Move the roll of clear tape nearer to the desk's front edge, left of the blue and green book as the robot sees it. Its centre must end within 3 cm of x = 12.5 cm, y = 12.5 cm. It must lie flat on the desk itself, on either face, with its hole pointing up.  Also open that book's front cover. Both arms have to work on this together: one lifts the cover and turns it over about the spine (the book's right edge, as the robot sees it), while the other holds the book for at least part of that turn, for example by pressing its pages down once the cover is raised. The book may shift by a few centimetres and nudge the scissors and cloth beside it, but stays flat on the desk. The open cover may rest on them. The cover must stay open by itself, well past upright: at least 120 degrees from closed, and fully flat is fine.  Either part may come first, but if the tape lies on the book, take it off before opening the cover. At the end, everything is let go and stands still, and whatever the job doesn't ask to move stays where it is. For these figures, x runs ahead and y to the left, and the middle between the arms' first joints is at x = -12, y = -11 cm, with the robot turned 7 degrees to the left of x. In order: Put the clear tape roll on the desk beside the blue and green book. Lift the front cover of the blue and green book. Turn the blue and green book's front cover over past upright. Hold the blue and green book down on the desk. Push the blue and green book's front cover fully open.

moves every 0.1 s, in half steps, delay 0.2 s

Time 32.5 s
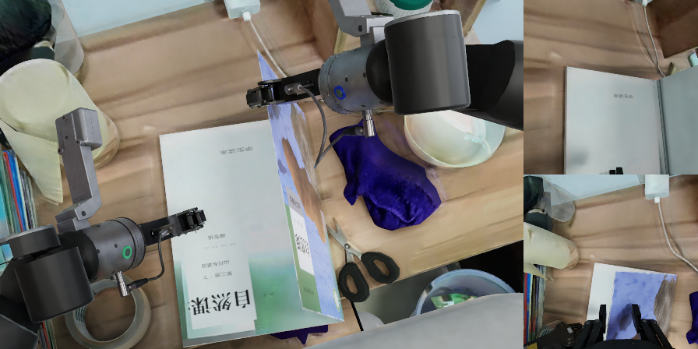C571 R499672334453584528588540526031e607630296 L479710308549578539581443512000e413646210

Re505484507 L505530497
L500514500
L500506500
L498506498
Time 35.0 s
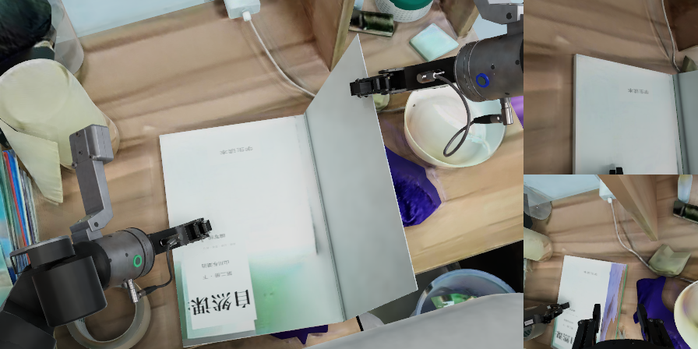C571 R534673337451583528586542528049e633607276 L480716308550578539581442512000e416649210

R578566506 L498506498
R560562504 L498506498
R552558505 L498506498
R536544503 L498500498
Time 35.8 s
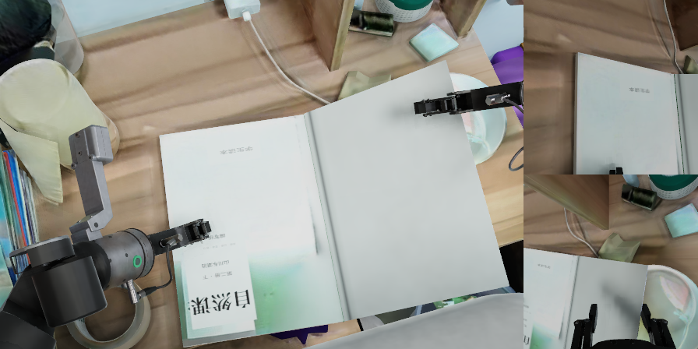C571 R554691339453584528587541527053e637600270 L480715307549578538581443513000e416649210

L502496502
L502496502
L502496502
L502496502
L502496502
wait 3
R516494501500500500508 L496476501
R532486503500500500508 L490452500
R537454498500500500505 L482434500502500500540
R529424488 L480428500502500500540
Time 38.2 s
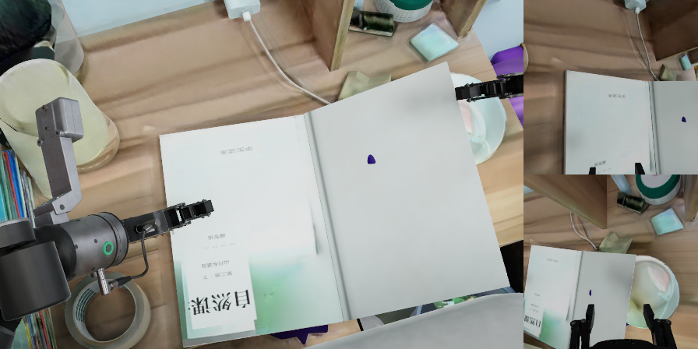C571 R562675337453584527587541527060e639586261 L476697307550578539581442512049e410643209

hold
hold
hold
hold
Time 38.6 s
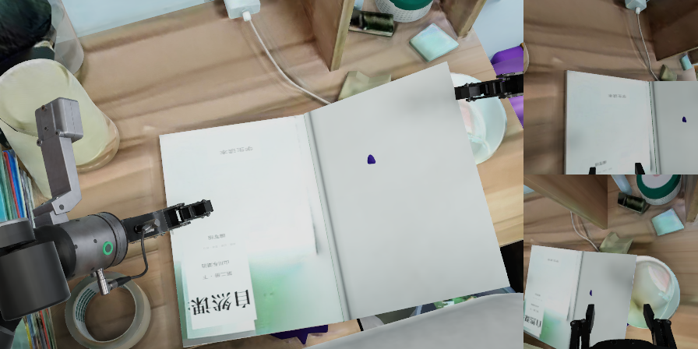C571 R562675337452584527587541527060e639586261 L476697307550578539581442512049e410643209

hold
hold
hold
hold
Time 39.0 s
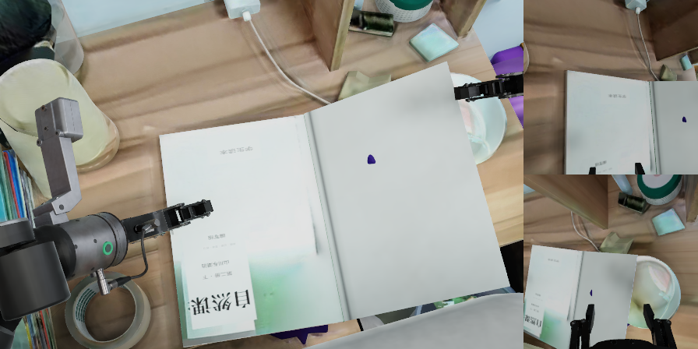C571 R562675337452584527587541527060e639586261 L476697307550578539581442512049e410643209

done
